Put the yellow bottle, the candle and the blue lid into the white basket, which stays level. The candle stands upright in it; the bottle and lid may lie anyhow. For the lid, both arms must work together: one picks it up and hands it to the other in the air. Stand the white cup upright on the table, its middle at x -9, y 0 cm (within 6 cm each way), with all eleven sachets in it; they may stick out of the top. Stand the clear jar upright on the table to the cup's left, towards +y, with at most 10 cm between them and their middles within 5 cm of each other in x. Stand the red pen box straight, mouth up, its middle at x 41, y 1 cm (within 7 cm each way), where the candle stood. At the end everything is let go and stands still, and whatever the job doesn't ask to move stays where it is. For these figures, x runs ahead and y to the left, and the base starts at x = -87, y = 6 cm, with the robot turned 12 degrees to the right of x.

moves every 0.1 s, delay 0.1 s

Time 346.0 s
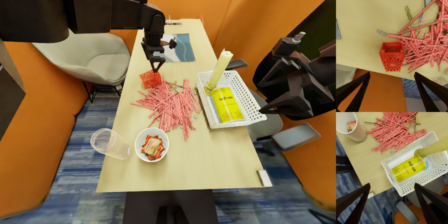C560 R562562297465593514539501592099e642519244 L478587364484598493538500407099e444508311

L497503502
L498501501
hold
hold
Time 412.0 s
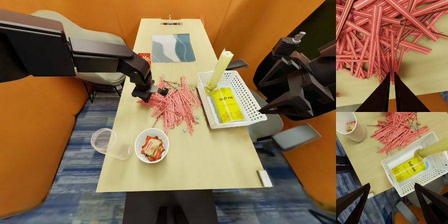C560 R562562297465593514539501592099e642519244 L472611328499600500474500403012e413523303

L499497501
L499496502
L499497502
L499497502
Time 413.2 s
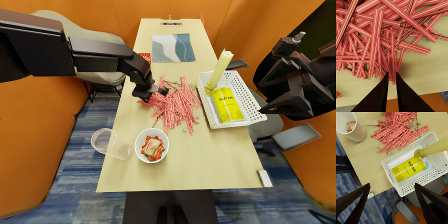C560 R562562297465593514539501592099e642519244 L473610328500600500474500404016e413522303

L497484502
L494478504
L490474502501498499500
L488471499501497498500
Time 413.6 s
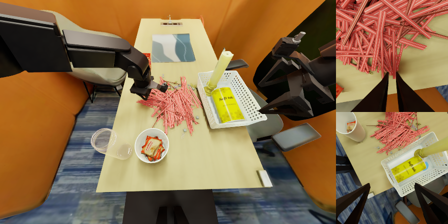C560 R562562297465593514539501592099e642519244 L471605329499600499475499403016e411519302

L486467497501494495500
L485464497501492493500
L484468496501489492540
L486473495502487491540
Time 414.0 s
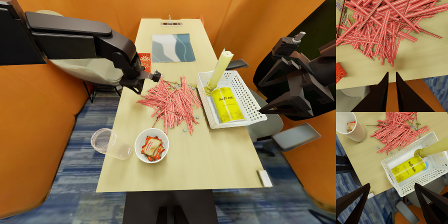C560 R562562297465593514539501592099e642519244 L466594329507600501485502401023e402513296

L487477492501487489530e466500473
L488477491501487488511e466502471
L488478493501485488500
L488483489500486489500
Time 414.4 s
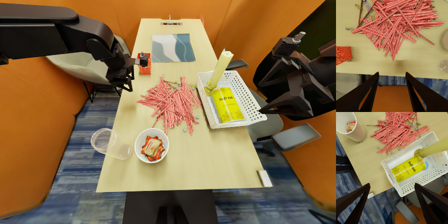C560 R562562297465593514539501592099e642519244 L460583329522597508510506401060e388512284

L489483489500486489500
L489481490500486489500
L488481490501487489500
L488480491501486488500
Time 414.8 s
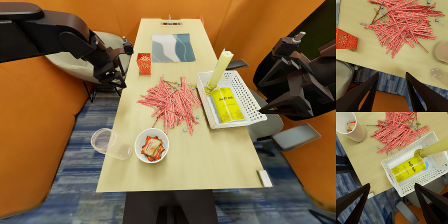C560 R562562297465593514539501592099e642519244 L455577327533593515530505405060e380512275

L490483491500488490500
L492485492500491492500
L496489492500493494500
L496492494500495496500
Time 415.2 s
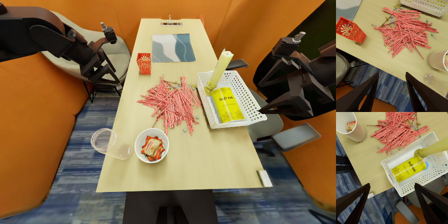C560 R562562297465593514539501592099e642519244 L451570326541588523548501412060e374512265

L500496494500498497500
L502498496
L502499495
L501499496
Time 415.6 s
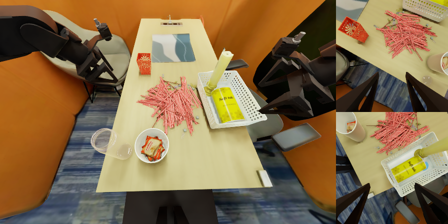C560 R562562297465593514539501592099e642519244 L450569325543587525549500413060e373512263

L500499496
L500499497
hold
hold
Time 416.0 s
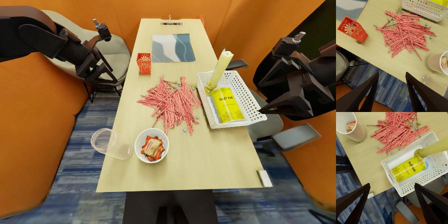C560 R562562297465593514539501592099e642519244 L450569324543587524549500413060e372512262

hold
hold
hold
hold
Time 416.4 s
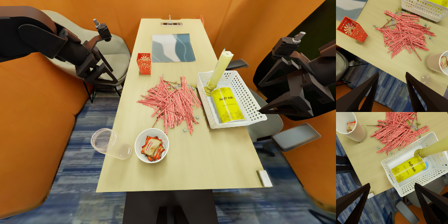C560 R562562297465593514539501592099e642519244 L451569324543587524549500413060e372512262

hold
hold
hold
hold
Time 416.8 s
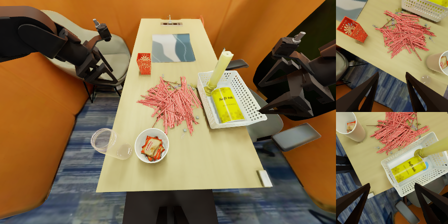C560 R562562297465593514539501592099e642519244 L451569324543587524549500413060e372512262

hold
hold
hold
hold
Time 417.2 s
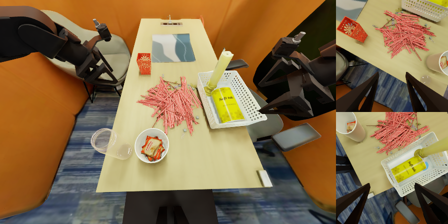C560 R562562297465593514539501592099e642519244 L451569324543587524549500413060e372512262

done
